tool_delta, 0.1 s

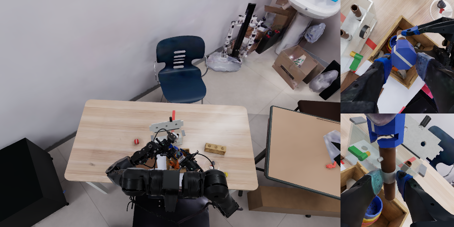R 61 1171 428, -55 18 82, 69 -46 56, 16. L 27 1113 417, 52 80 30, 64 -14 -75, 29. Camera 1324, 1 86 50, 100 -1 0

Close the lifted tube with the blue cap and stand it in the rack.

R500500500500500500486 L498500509501500499486
